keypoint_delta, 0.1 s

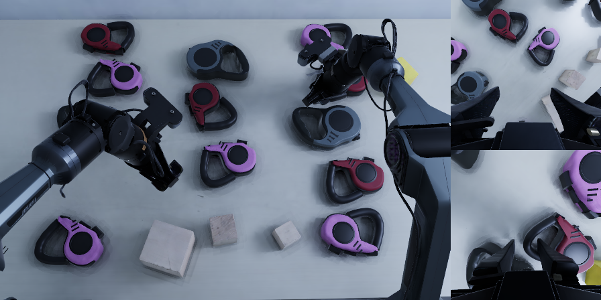R 238 824 508, -15 97 19, 79 0 61, 45. L -117 705 292, 19 96 19, 70 0 -71, 99. Camera 851, 2 92 40, 100 -2 0

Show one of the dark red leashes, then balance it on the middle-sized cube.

R500506502500500504492500499 L500500500503500497497500503
